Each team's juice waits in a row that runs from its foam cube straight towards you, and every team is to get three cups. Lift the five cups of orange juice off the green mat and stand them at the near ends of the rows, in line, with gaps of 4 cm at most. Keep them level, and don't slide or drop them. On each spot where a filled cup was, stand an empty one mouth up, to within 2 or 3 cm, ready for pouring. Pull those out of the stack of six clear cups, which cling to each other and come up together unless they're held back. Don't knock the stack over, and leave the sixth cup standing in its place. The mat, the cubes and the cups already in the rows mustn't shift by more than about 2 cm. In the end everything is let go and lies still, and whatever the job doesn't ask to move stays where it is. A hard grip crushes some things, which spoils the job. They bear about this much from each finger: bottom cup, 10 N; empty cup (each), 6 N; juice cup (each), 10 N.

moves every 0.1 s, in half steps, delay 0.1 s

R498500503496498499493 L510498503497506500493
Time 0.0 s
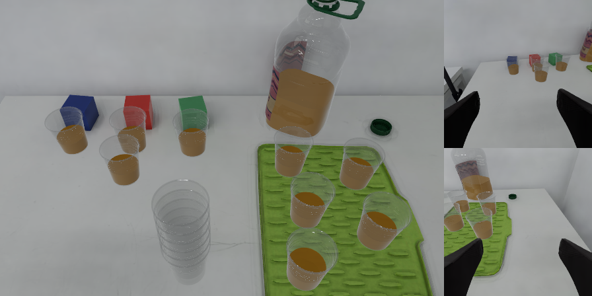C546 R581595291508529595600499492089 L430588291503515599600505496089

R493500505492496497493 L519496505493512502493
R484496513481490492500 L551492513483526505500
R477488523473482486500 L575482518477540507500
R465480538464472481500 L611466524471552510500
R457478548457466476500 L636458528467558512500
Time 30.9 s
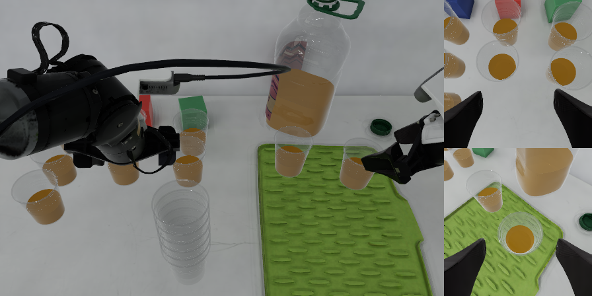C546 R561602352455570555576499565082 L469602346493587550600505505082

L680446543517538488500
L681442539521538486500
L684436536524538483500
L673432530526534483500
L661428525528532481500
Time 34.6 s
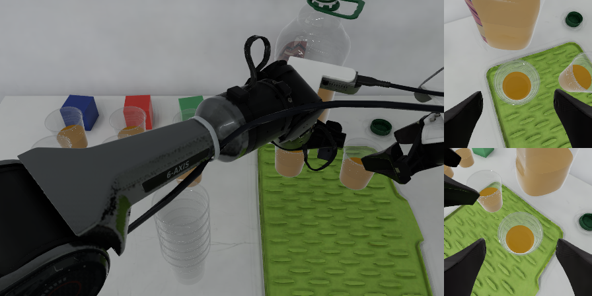C546 R561602352455570555576499565082 L526603356522579557594499466082

L504526514502498501495
L510548526502500501495
L515560540504500498495
L516548541505500497495
L514534537507500495495
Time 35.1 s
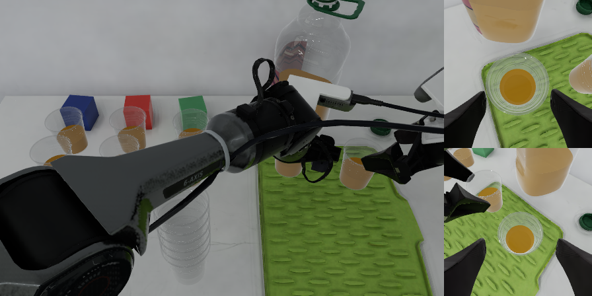C546 R561602352455570555576499565082 L527614359520581555594501466073

L513512528507500495500
L513498523507500495500
L510486516507500495500
L508482512507500495500
L507480511507500495500
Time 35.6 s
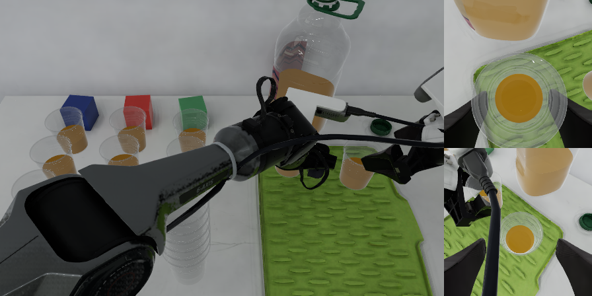C546 R561602352455570555576499565082 L528620362519581555594501466069

L507478511507500495500
L507480511507500495500
L507480511507500495500
L505482509504500495500
L503486505
L500490503
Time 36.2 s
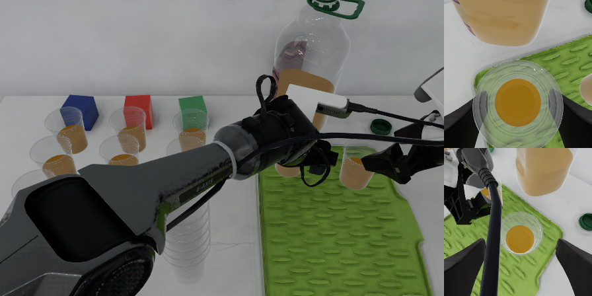C546 R561602352455570555576499565082 L529619363521579557594500466069

hold
hold
hold
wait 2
R498500499500500500495 L501496498500500500495
R498502499500500500495 L500496500500500500495
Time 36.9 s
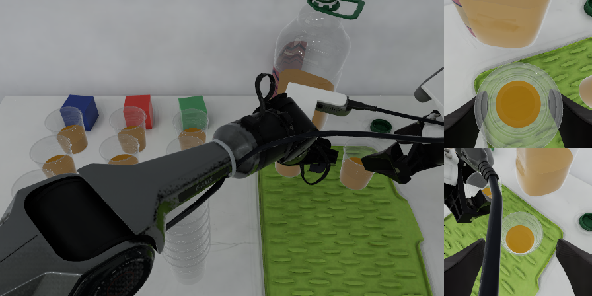C546 R561602352455570555576499565081 L529619363521579557594499466068

R500502500500500500495 L500496500500500500495
R500502500500500500495 L500496500502500501495
R500502500500500500495 L500496500502500501495
R500502500500500500495 L500498500500500500495
hold
